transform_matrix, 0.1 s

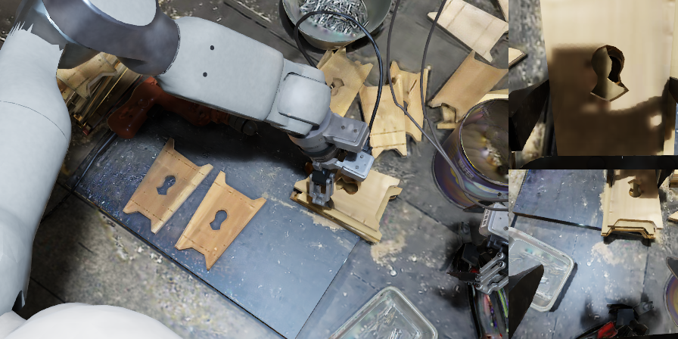R 441 -141 242, -14 52 -84, 97 26 0, 100. L 473 56 81, 6 -37 -93, -99 -17 0, 92. Camera 114 5 1186, 25 17 -95, 57 -82 0
right matrix: -0.222 0.965 -0.139 0.441 0.812 0.262 0.521 -0.141 0.539 0.002 -0.842 0.242; gripper: 0.100
left matrix: 0.156 -0.986 0.061 0.473 -0.914 -0.167 -0.370 0.056 0.375 0.002 -0.927 0.081; gripper: 0.092

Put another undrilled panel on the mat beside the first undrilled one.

right matrix: -0.222 0.965 -0.139 0.441 0.812 0.261 0.521 -0.140 0.539 0.003 -0.842 0.242; gripper: 0.101
left matrix: 0.154 -0.986 0.059 0.470 -0.914 -0.165 -0.371 0.055 0.375 0.003 -0.927 0.090; gripper: 0.071
